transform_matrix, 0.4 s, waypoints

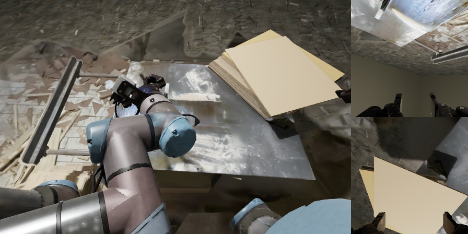R 501 -496 334, 61 3 -79, -51 78 -36, 88. L 487 161 338, 80 49 -33, -56 82 -13, 44. Camera 92 -4 759, 53 6 -84, 6 -100 -3
right matrix: -0.608 -0.511 0.608 0.501 -0.625 0.780 0.032 -0.496 -0.490 -0.360 -0.794 0.334; gripper: 0.088
left matrix: -0.210 -0.558 0.803 0.487 -0.291 0.820 0.493 0.161 -0.933 -0.130 -0.334 0.338; gripper: 0.044

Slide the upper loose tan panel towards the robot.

right matrix: -0.351 -0.673 0.650 0.567 -0.843 0.530 0.093 -0.563 -0.407 -0.516 -0.754 0.282
left matrix: 0.256 -0.209 0.944 0.532 -0.506 0.803 0.315 0.070 -0.824 -0.558 0.100 0.295; gripper: 0.043
